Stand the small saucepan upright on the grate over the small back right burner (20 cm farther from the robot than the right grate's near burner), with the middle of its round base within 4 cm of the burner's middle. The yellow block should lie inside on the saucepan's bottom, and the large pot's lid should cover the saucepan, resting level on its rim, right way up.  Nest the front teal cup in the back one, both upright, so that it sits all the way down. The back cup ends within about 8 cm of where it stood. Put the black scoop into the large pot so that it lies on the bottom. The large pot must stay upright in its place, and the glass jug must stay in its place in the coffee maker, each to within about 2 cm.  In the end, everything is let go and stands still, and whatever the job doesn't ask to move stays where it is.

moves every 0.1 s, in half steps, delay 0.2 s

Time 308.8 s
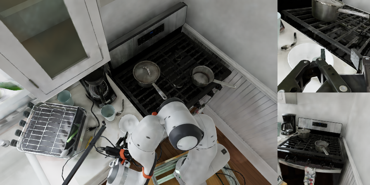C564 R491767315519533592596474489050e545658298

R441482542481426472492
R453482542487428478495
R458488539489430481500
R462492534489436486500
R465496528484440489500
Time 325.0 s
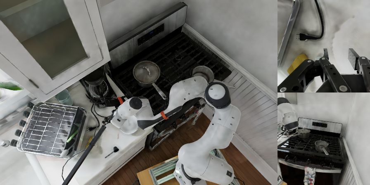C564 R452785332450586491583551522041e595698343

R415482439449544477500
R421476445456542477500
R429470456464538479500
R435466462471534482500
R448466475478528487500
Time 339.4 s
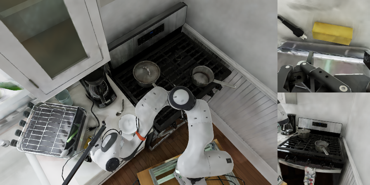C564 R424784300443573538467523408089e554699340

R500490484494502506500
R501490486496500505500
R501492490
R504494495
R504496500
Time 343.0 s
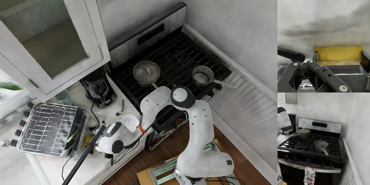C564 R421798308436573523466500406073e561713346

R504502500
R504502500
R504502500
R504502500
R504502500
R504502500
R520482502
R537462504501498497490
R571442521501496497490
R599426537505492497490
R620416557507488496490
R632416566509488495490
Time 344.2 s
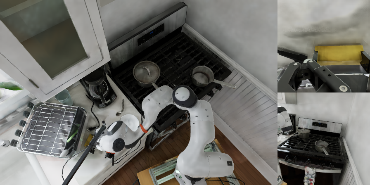C564 R426795310437575520466497406073e569711346

R641420572509486495490
R646424574510484494490e656376449
R657426579509484492490e655368428
R664428584511484491490
R669430588513484487490
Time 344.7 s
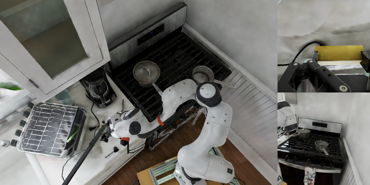C564 R449782324437577513473494404073e596698342

R670434585513484487490
R669440584512486486490
R666446580511486484490e612404352
R662450573511488484490e616446359
R655452568510488485490
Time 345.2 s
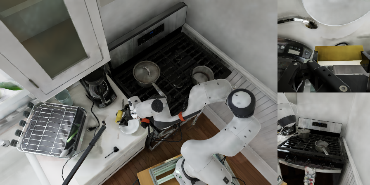C564 R479770345439579510478495403073e623683324

R651454566507488484490
R645452563505488485490
R641444565503488489490
R640438570502490492490
R643438580502490492490
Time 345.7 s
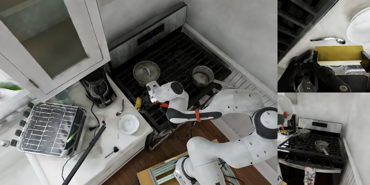C564 R508763363448584510479499402073e642682303

R647438587501492490490e550544435
R650448588501490490490e537532448
R653454588502488487490
R659466587503484486490
R661474586502482485490
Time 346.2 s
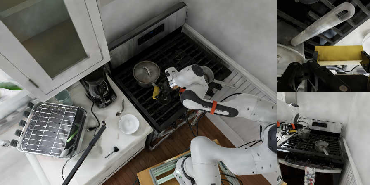C564 R537755380452587508479498402073e652689290

R662484585502480485490
R664494584501478486490
R665504581501476486490
R665510581500476488490e493502527
R663516582500474488490e489502539
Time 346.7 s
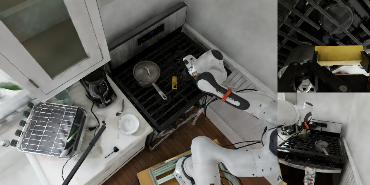C564 R569754397459591506486500401073e654692289

R663520582499472487490
R661524579500470484490
R658524578500470484490
R640520568500472484490
R624520559500476484490e473500560
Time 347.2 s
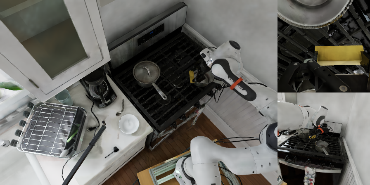C564 R599760411463593501499501400073e653694294

R593512542499480487490e476498549
R569508529497484488490
R546500515497486488490
R528494504498488489490
R520492498498490489490
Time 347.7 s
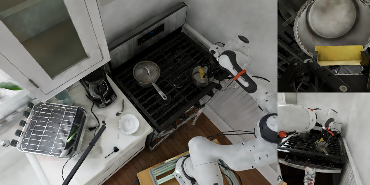C564 R615764420466594499507501400073e651696301

R518494494497492490490
R519494493497492490490
R519494493497492490490
R516494495499494491490
R510494497499496494490
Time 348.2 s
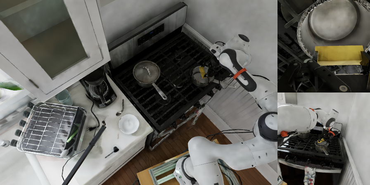C564 R616764420467595497510500400073e650696303

R505496497
hold
hold
hold
hold
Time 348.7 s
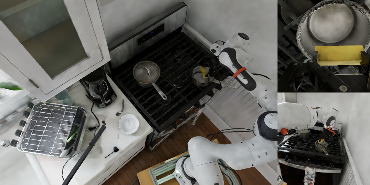C564 R618763420471595496511499401073e649694303

hold
R500524500
R499544503
R499568505
R492584510
R486582511506502506490
R481574511507502508490
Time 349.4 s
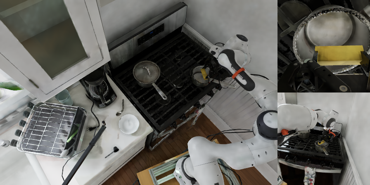C564 R620770419473596494511497401073e649696304

R480554510507500508490
R481538507506500506490e508520498
R479520508506500506490e505510497
R479510508506500506490
R480506505506500506490
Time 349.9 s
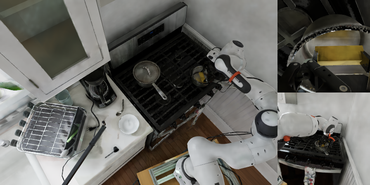C564 R620781420472596494511497401073e650700305

R481504504505502504490
R481504504505502504490
R481504504505502504490
R484504500
R487504498
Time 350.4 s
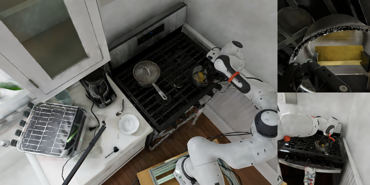C564 R619781421472596496512499401073e650700305

R493502497
R496500498
hold
hold
R496498500
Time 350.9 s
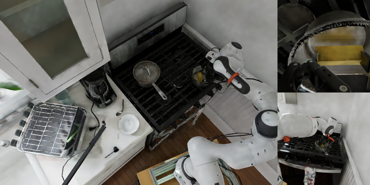C564 R618781420471596497512500401073e650700305

R496496500
R496496500
R497496502
R497496502
R498496501
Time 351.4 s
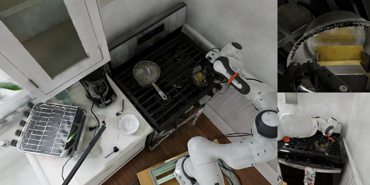C564 R618781420471596497511500401073e650700304

hold
hold
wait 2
R502500499498500501516
R502500499498500501516
R502474499500500500515
